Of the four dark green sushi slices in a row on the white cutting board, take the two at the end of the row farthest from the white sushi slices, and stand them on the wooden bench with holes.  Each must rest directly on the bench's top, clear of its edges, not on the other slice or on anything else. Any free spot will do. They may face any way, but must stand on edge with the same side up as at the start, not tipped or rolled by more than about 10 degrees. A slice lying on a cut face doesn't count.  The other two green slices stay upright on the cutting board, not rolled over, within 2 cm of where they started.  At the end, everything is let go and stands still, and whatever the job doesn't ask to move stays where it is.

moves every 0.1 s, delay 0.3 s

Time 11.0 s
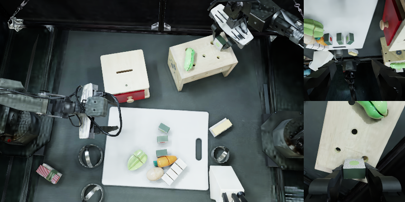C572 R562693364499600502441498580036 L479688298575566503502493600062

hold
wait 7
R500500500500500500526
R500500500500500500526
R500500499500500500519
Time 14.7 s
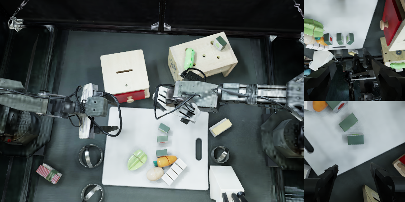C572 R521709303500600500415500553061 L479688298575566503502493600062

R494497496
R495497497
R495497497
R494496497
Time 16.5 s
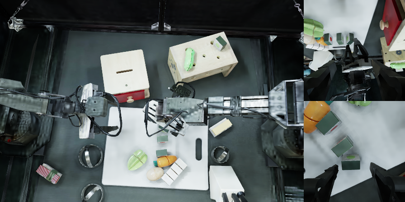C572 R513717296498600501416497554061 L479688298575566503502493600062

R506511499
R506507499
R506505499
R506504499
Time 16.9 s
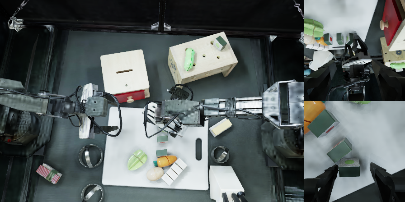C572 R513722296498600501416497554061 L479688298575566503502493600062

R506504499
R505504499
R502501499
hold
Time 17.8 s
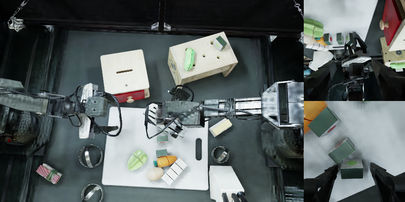C572 R514723296499600501416498554061 L479688298575566503502493600062

R500499500500500500489
R500500500500500500489
R500499501500500500489
R498491500
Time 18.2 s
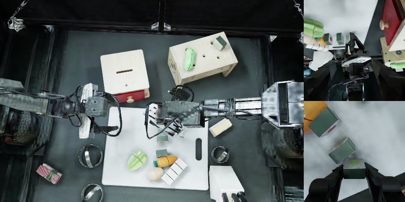C572 R514723296499600501416498554036 L479688298575566503502493600062

R496482500
R494470501
R492460500
R493456501500500504490
R496459500500500504490
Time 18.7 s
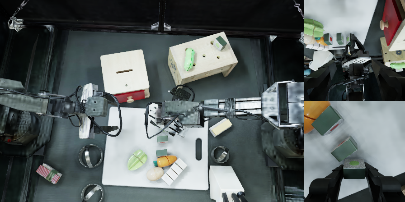C572 R516721296503600501416502554036 L479688298575566503502493600062

R495470500500500505490
R494480500500500504490
R493486501500500504490
R493488501500500504490
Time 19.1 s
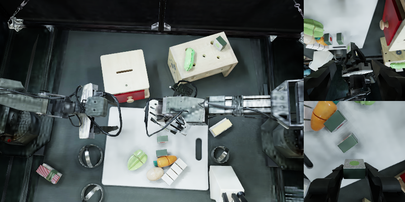C572 R516711296502600501416501554036 L479688298575566503502493600062

R493489500500500504490
R493489501500500503490
R494491501
R496494501
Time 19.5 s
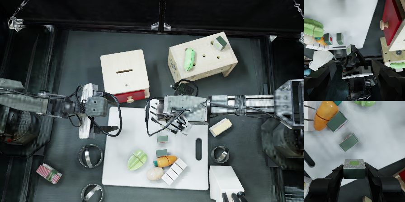C572 R516710296502600501416501554036 L479688298575566503502493600062

R498497501
R498498501
hold
hold
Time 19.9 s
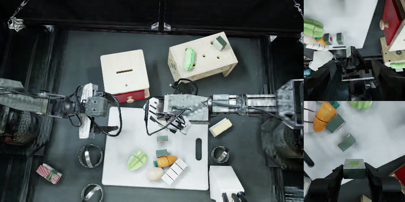C572 R515708296499600501416499554036 L479688298575566503502493600062

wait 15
R503493509
R505485517500501500490
R510472529500505501490
R514464537500507501490
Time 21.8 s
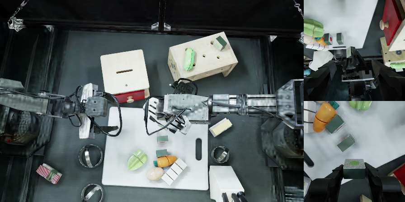C572 R514708296499600501416499554036 L479688298575566503502493600062

R520455544500509501490
R523450546500510500490
R527449550500511500490
R529452550500510500490
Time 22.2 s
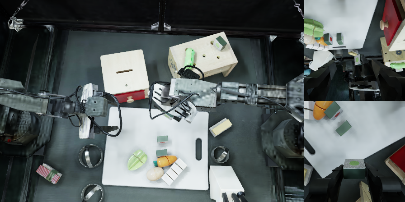C572 R518699305499600501418499558036 L479688298575566503502493600062

R533462555500510500490
R536472558500511500490
R538484562500511500490
R539492564500511501490
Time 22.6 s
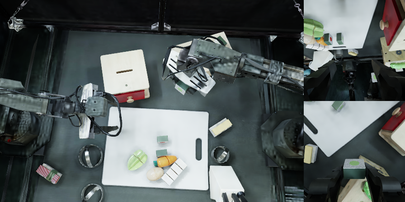C572 R529682322500600501426499567036 L479688298575566503502493600062

R538500562500510500490
R536502560500510500490
R527517544500509500490
R519534529499508499490
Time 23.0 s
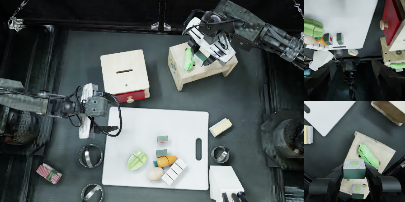C572 R543676343500600501434499575036 L479688298575566503502493600062

R508543513498505499490
R503543504498502498490
R502538500498501498490
R501534499498501498490
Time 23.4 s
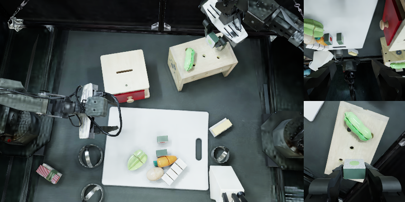C572 R552681359498600504443496582036 L479688298575566503502493600062

R502529499497501497490
R502524499497501497490
R502518499498501497490
R503515498498501498490
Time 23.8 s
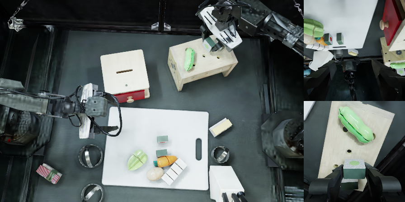C572 R551689359497600504443495582036 L479688298575566503502493600062

R503513497498501498490
R504513497498501497490
R503511497498501498490
R504512497497501497490
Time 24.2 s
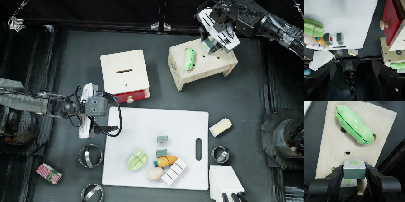C572 R551691360498600503443496582036 L479688298575566503502493600062

R503509498
R501505499
R501502499
hold
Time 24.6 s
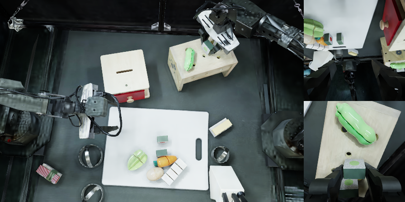C572 R551693359499600502444498583036 L479688298575566503502493600062

hold
R500500500500500500526
R500501500500500500526
R501500500500500500519
hold
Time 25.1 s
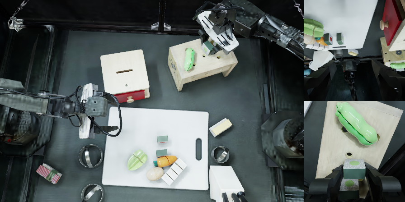C572 R552694359500600501444499583043 L479688298575566503502493600062

hold
hold
hold
R497486503
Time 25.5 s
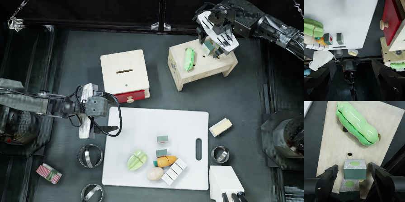C572 R552694359500600501444499583061 L479688298575566503502493600062

R495472505
R499452507501502501500
R504442508501504501500
R523452514502508502500
R539464519503511503500
R539477520503511503500
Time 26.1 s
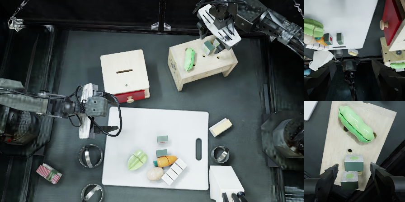C572 R552684360502600499445502584061 L479688298575566503502493600062

R535487515501509501500
R519492507501504501500
R507493502
R501494499
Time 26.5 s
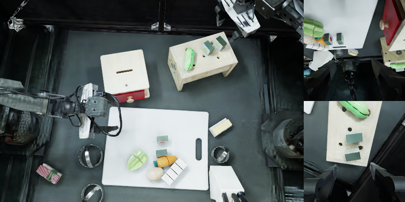C572 R564676365501600501456500590061 L479688298575566503502493600062

R500494499
R500495499
R500494499
R499495499
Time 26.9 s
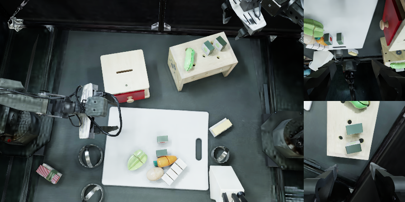C572 R567676366501600500458500591061 L479688298575566503502493600062

R499497500
hold
hold
hold
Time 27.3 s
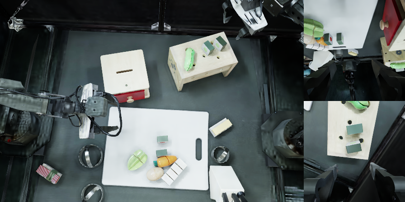C572 R567675366500600501457499590061 L479688298575566503502493600062

hold
hold
hold
hold
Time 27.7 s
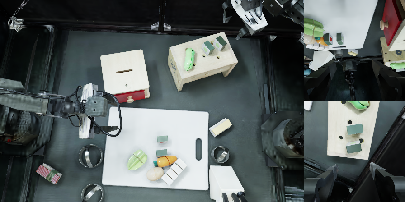C572 R567675366500600501457499590061 L479688298575566503502493600062

hold
hold
hold
hold
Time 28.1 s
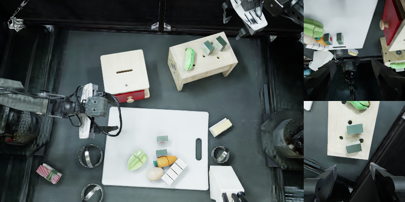C572 R567675366500600501457499590061 L479688298575566503502493600062

hold
hold
hold
hold
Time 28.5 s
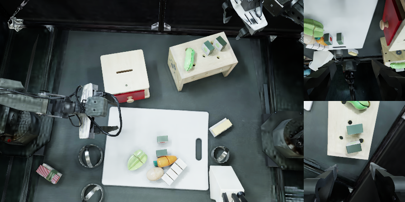C572 R567675366500600501457499590061 L479688298575566503502493600062

done
